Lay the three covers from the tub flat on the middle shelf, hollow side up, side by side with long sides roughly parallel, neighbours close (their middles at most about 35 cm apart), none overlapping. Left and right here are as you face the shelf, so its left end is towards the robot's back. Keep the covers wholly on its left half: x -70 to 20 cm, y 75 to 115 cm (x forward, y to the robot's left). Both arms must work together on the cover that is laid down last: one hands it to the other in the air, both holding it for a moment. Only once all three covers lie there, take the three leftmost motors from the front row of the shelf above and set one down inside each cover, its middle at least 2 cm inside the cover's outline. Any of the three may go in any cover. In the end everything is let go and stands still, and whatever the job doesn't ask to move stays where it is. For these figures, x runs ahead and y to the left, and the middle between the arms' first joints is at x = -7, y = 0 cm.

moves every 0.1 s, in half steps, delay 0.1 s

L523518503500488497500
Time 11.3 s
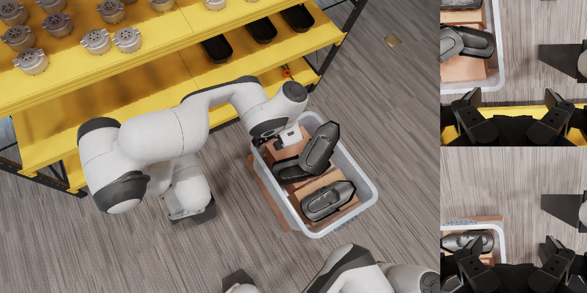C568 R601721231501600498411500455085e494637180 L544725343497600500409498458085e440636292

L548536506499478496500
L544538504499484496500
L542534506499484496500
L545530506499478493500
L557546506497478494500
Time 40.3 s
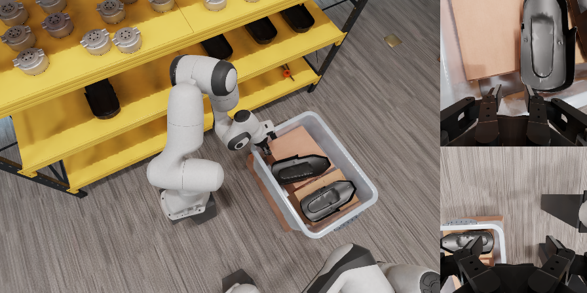C568 R601721231501600498411500455085e494637180 L562808366548587489523475406032e486664373

L516502493501500493500
L514500494
L513502493501500496500e496514510
L514502494500500494500e491516511
L511500492500500494500
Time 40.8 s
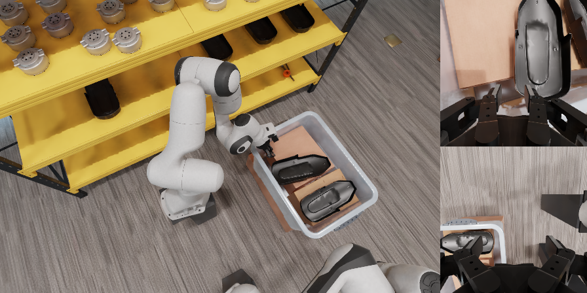C568 R601721231501600498411500455085e494637180 L566809364552584489522474406032e488668375

L507498496
L506496500
L503498500e494502503
Le490502504
hold
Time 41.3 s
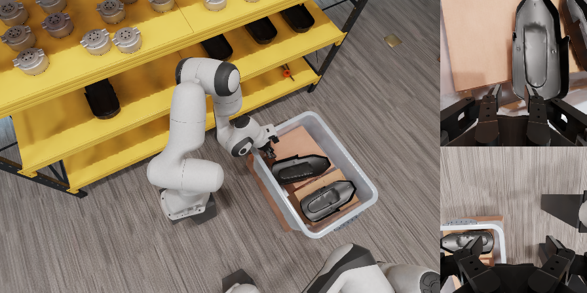C568 R601721231501600498411500455085e494637180 L567810363554584490522474406032e488670376

hold
hold
hold
hold
L518522499
L535544499500502503500
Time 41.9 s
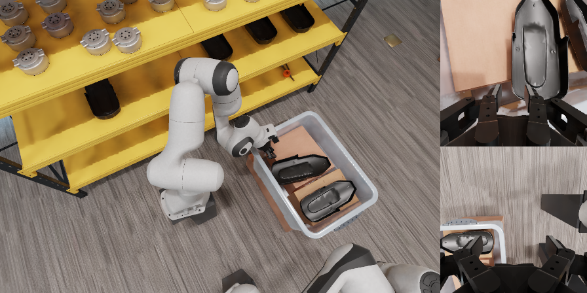C568 R601721231501600498411500455085e494637180 L567810363554583489521474406032e488672377

L548562497
L545562497
L528544500
L523544500
L528546500
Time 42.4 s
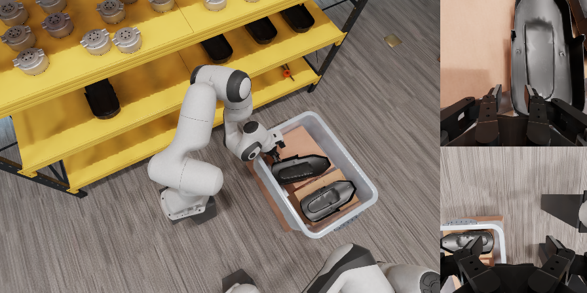C568 R601721231501600498411500455085e494637180 L577823361553584488521474406032e499683379

L527542499501500501500
L521532496
L507512501
L500504503
L497502503501500499468
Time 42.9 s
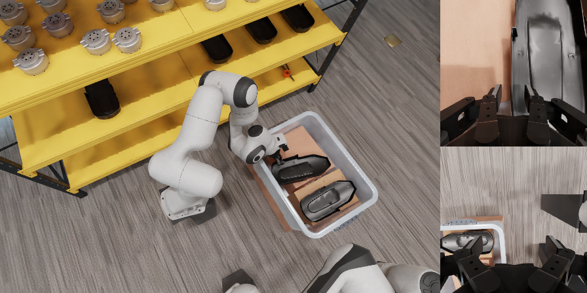C568 R601721231501600498411500455085e494637180 L582830361552585489521474406032e505690378

L500500500501500499468
L500500500500500500470
L499500499500500500480
L500500500500500500490
hold
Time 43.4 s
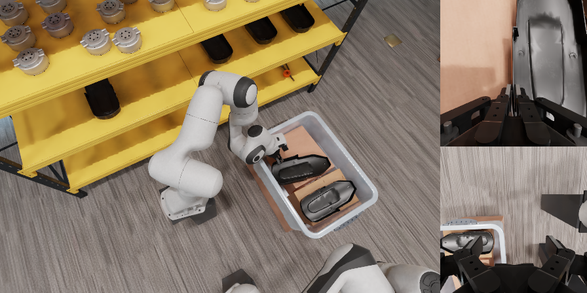C568 R601721231501600498411500455085e494637180 L582830361552585489521475405004e504689378

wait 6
L496470504
L493438507500502497496
L480402523499498496496e428420501
L467392532497494494496e405414498
L455406542500490494496
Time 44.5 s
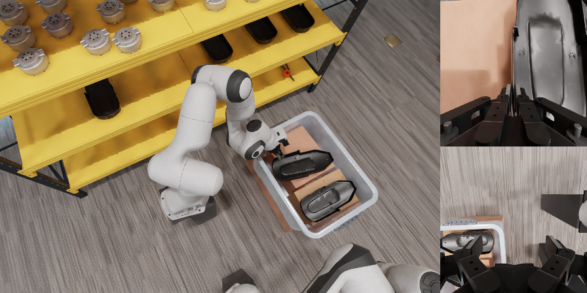C568 R601721231501600498411500455085e494637180 L580817365555583490521474406004e497680378

L455420539503488494496
L477458520500494497496
L497484500
L506502494
L506500500
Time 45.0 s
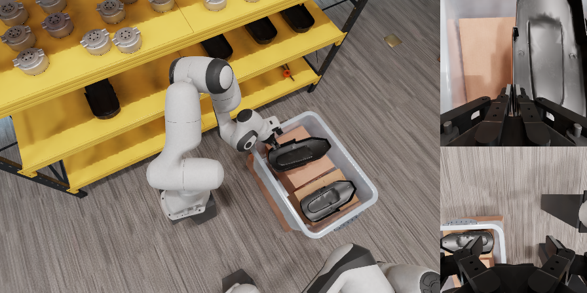C568 R601721231501600498411500455085e494637180 L572804371557582493526474407004e483668376

hold
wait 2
L486480517501494499496
L469460531503490497496
L456452535504490496496
L455458531503490497496
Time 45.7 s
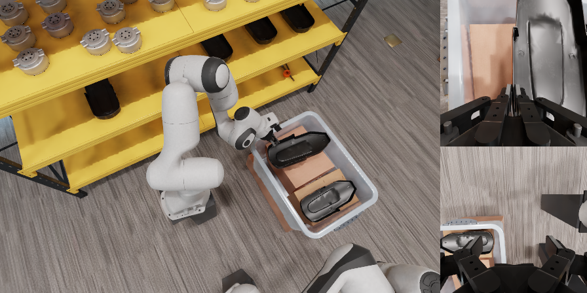C568 R601721231501600498411500455085e494637180 L569799376559581498530475408004e479665374

L460462531503488497496
L459458535503486497496
L469470520501492499496
L465476521501492499496
L460474528501488499496
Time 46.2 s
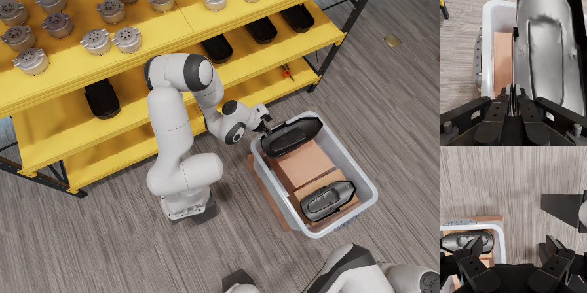C568 R601721231501600498411500455085e494637180 L559790384561579506539477411004e466658369

L449462539503486497496
L463474523501492499496e456484479
R506510517500492500500 L466480520501492499496
R510520535500484500500 L462478527503488497496
R514528548501482501500 L445470538504484499496
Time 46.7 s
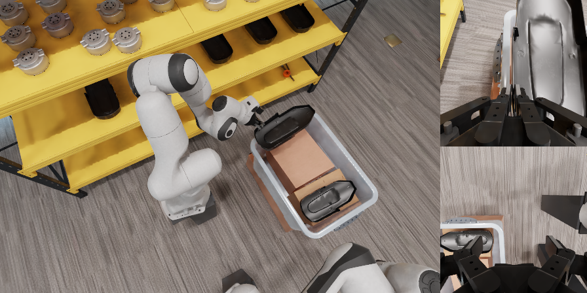C568 R601722233501600498413500451085e495637180 L549783392561578514548477415004e456654364

R511518531501490501500 L459480521501490499496
R514518531501488501500 L466482517501492499496
R514524542500480500500 L460480525501488499496
R518538558499478501500 L439474538503484500496
R515526538499486501500 L458482520503490500496
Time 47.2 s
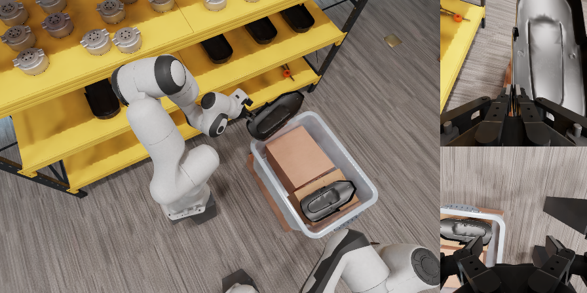C568 R605729244501600498422500438085e505633184 L536777401560576524558479422004e448650357

R517520534501486501500 L465484515501492499496
R517524540501480499500 L459482524501486499496
R520540554500476500500 L435478537503482500496
R517530537500484500500 L456488518501490501496
R518524533500486500490 L466488514501492499496
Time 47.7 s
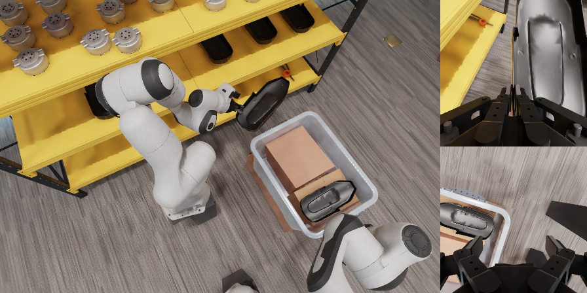C568 R609737255501600498434499425085e518629191 L523773409557575533568480429004e441647349

R518526538501480499490 L455486525501486499496
R521544552500478500493 L433482535503482500496
R518532535500486500500 L456488518500490500496
R517524531499486499494 L466490514500492500496e480498477
R515526538500480497494 L453488524501486499496
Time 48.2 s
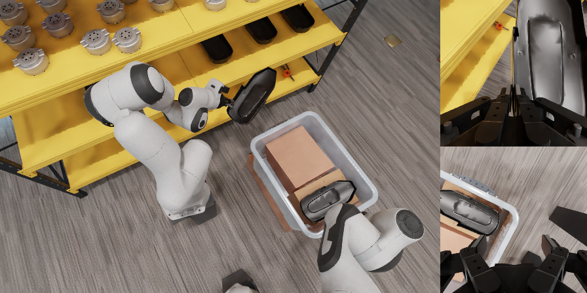C568 R613745264501600498446499416074e530629199 L512769414554574541575480437004e436646343

R518546552500478500500 L432486531503482500496
R517536534500486500500 L458492517503490500496
R518526530500486500493 L463492514500490500496
R517528537500480497493 L452490520500486500496
R520546551500476500500 L428488530503482500496
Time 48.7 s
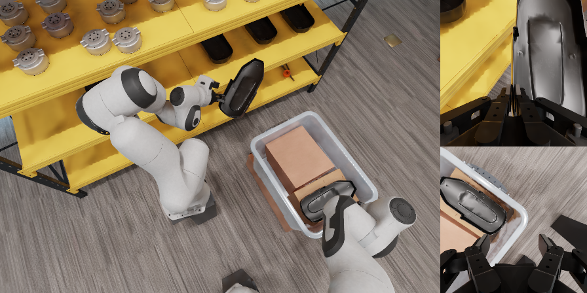C568 R617753274503600498461500408064e539630206 L499767421549573548582480447004e432645338

R515538535500484500500 L453494515500490500496
R514528531501486499494 L462496513500490500496
R514528537501480499494 L450494518500486500496
R515548550500478500500 L428492524503482500496
R517538534500486500500 L453496513500488500496
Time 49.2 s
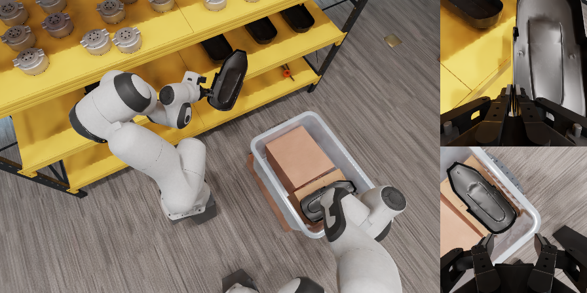C568 R620763284503600499479500402056e548634215 L483764426542572556589481459004e429645333

R517530531501486499494 L460496511500488500496
R513530535501480499494 L450496515500486500496
R515548550500478500500 L425496521501482501496
R513538535500486500500 L450500510500488500496
R514530531500486500494 L458500508500490497496
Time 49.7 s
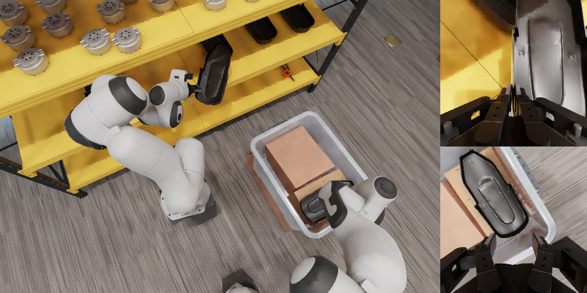C568 R624774294503600500495500400050e558641224 L468763430534572561594481471004e427645329

R513532535501478499494 L449500511500486497496
R514550548500476500500 L422500515500480500496e496500493
R511538534500486500500 L453504507499488501496
R513530530500486500494 L462500507500490500496
R513530535501480499494 L445502507500484500496
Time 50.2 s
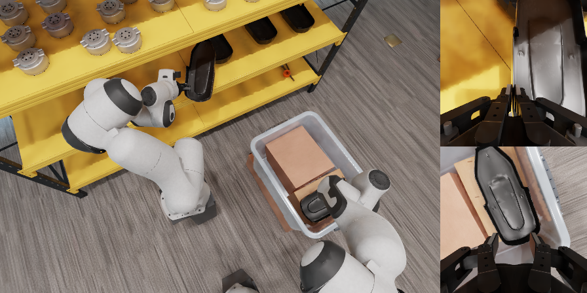C568 R627783303503600501512500401043e566649231 L455763433527571565596479483004e425645327

R514552548501478499495 L419504507501480501496
R511540534501486499500 L452502503500488500496
R513530530500486500494 L460504503500490500496
R513530535500480500495 L443506503499486499496
R515550547500478500500 L422510501499482501496
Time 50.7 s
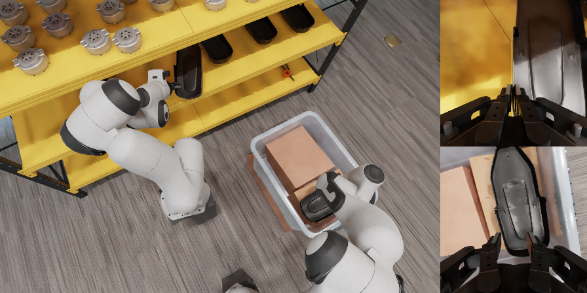C568 R629792312504600502529501404034e572657237 L440764434518571568598479497004e424646326

R511540531501486499500 L453506501500488500496e500502506
R511526525501488499500 L459508498497488500496
R511524528501482499500 L446508497499486499496
R514540537501480499500 L422512493499482501496
R511534525500488500500 L451512493499488501496e496504504
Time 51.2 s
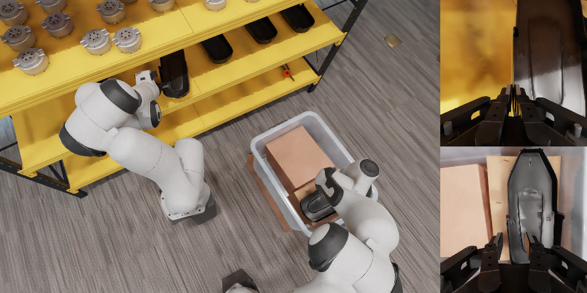C568 R632801320504600504545501411032e577666242 L424766433508572569597479511004e423646325

R504510510 L462512496497490500496
R499492501 L448514496497486500496
R497496500 L421518488496482501496
L455516491499490501496
L463516497497492500496
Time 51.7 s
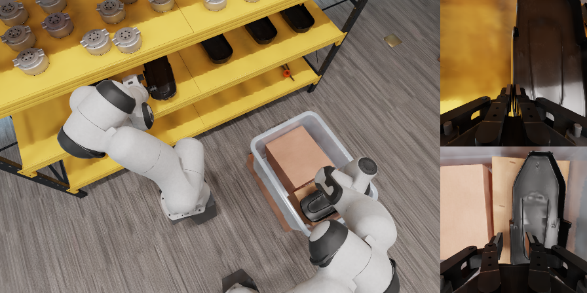C568 R633804322504600504548501412032e579670244 L409770430499574568595479524004e421648325

L448520496496488501496
L425524490494484503496
L455518494496490501496
L463518500496494501496
L455518503494492500496
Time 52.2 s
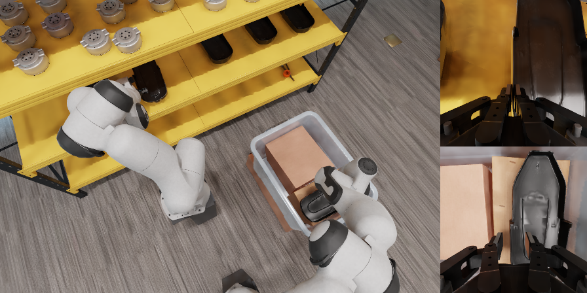C568 R633804322504600504548501412032e579670244 L397774429492576565592480534004e419650327

L445520501494490503496
L460516503496494501496
L475512503496496501496
L483508500
L486512500
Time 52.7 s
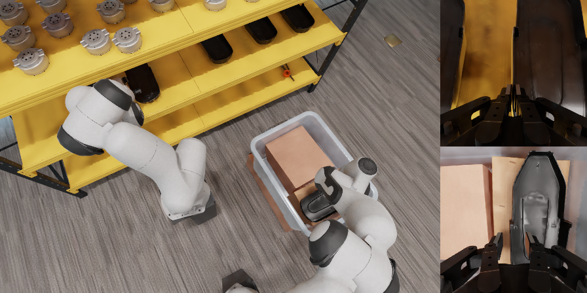C568 R633804322504600504548501412032e579670244 L387778429488578561590483540004e417653329

L493514501500498500496
L489516503
L489512503
L490514501497498503496
L489516500
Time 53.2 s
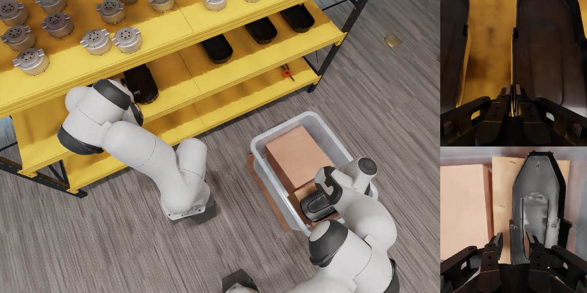C568 R633804322504600504548501412032e579670244 L385781429487578561589483541005e416655331

L493514501
L494510500
L494506497
L496504496499500499528
L499504496499500499528
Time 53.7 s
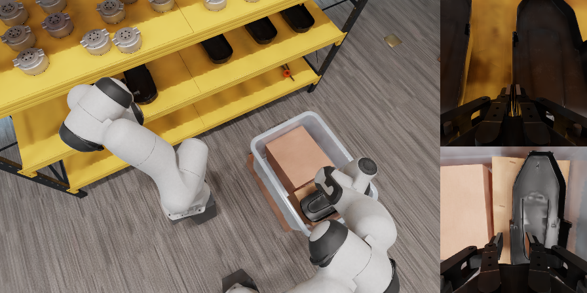C568 R633804322504600504548501412032e579670244 L384783430486579560589484542005e416656333

L497504497497500500526
L500502500499502501517
L500502500500500500508
hold
hold
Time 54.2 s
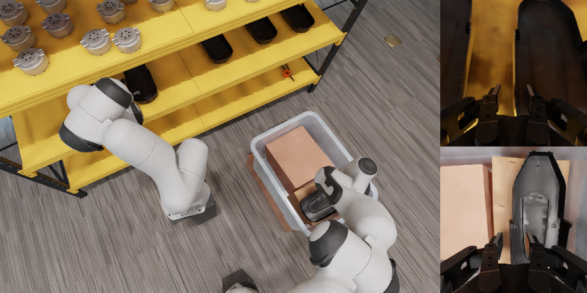C568 R633804322504600504548501412032e579670244 L384783429486579560589484542032e416656333

hold
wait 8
R518520510 L507476484499506507500
R535538518503502500500 L517452469499510513500
R537542520 L517448463499508510500
R528544517 L527458473496510510500
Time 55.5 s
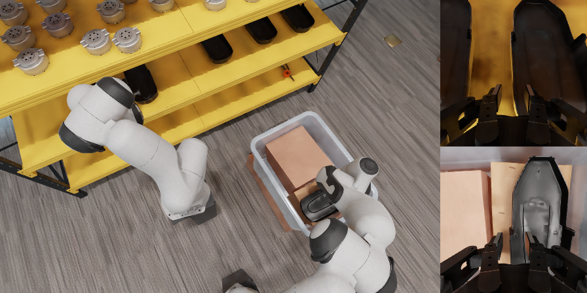C568 R637809324504600505547502412032e581676246 L386777426484578560592489538032e420651330

R527546518 L535464485494516514500
R531560520 L545456483493516516500
R521542513 L528468486496508510500
R513536510 L534482492494512508500
R510540510501500499500 L551486497491520514500
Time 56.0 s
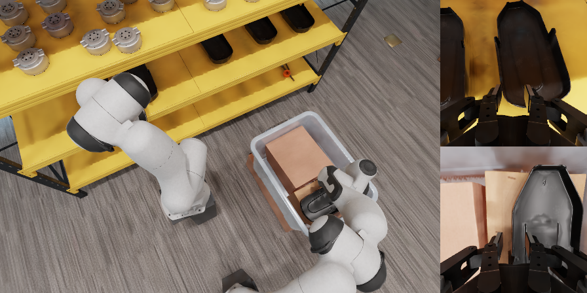C568 R644822328504600505547503412032e585691249 L394768422483579559596501527032e433641327

R511550509 L552480496491516511500
R510542504 L554480497490516513500
R507522504 L555492502490520513500
R504512504 L555496504493518510500
R501512501 L557496503491518511500
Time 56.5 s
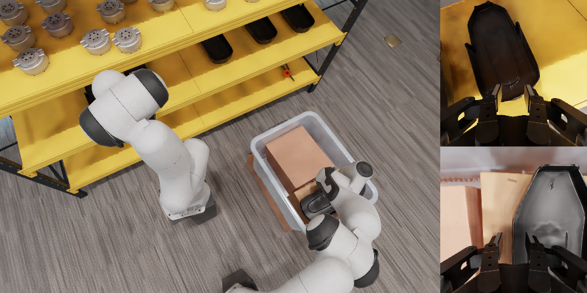C568 R645831329504600506547503412032e586699250 L409765422485581557599513507032e443636328

R500504500 L555500502490520513500
R501496501 L562504506493518510500
R500496500500500500468 L562504506493518510500
R500498500500500500468 L559508503493520510500
R501498499500500500472 L566508504493520510500
